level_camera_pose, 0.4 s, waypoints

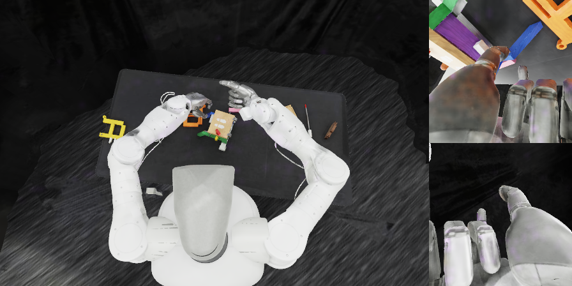R 26 960 547, -93 -27 23, 13 -86 -50, 41, tips -48 -71 200, -46 -122 201, -24 -78 98, -3 -82 92, 18 -87 80. L -45 1208 537, 33 94 -7, 25 -2 97, 31, tips -46 73 197, -45 112 197, -25 75 101, -5 78 96, 15 80 86. Camera 1288, -1 96 30, 100 1 0
R506740387407473523513414450041t500500500i500500500m500500500r500500500l500500500 L489802384533594493525498597031t500500500i500500500m500500500r500500500l500500500

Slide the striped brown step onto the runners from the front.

R530743397428455553529411465040 L489802384533594493525498597034i500499500
